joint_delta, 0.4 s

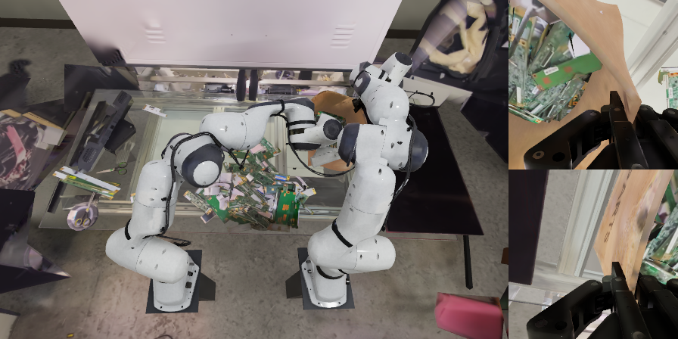R joints -5 31 -19 -93 22 127 -49, 678 -520 180, 15 11 -98, -25 97 7, 11. L joints -21 45 -43 -86 63 123 -109, 504 -273 164, 43 0 -90, -30 94 -14, 8. Camera -148 -1 1168, 46 -2 -89, -2 -100 1

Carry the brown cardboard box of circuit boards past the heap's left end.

R536431488465463483579490 L574412471423454527567492
